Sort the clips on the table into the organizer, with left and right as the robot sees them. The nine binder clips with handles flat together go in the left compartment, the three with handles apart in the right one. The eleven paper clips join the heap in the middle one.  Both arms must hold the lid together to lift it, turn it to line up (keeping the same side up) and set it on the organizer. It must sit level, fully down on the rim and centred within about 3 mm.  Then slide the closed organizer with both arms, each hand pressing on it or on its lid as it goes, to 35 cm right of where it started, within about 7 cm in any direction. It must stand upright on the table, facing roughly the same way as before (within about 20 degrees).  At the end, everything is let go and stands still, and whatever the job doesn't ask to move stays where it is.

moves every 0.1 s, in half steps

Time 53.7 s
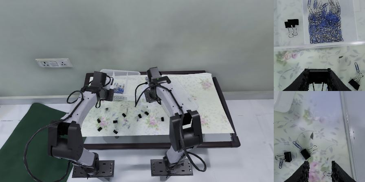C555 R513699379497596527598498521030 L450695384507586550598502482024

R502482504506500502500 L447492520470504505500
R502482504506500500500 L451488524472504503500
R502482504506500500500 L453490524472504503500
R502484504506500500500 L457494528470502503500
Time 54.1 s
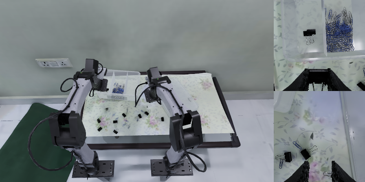C555 R513699379496596527598498521030 L441687393505589545599503484024

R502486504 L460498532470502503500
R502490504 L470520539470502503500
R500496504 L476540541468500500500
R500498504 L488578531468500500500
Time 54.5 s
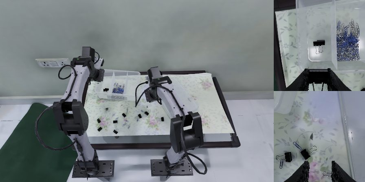C555 R514697379496596529598498521030 L437683404503591541599503485024

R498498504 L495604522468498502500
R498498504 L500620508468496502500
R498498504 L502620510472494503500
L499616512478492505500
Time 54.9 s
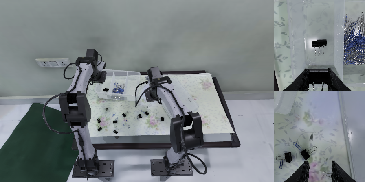C555 R514697379496596529598498521030 L437694407503595530599501486024

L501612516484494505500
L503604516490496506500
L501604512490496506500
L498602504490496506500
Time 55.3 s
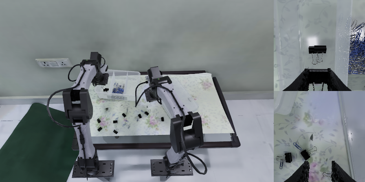C555 R514697379496596529598498521030 L439704410502596527599501488024

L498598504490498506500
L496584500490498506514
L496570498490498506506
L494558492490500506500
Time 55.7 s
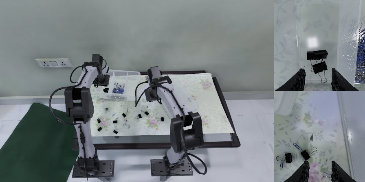C555 R514697379496596529598498521030 L439709411502596528599501489032

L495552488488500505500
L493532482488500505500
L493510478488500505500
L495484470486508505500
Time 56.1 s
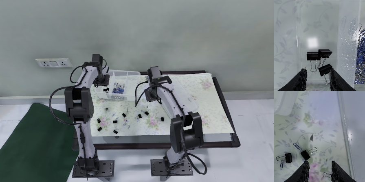C555 R514697379496595529598498521030 L439709411502596528599501489030

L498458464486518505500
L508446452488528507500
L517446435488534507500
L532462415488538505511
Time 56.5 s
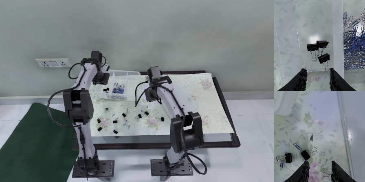C555 R514697379496595529598498521030 L440700408502596526598503480032

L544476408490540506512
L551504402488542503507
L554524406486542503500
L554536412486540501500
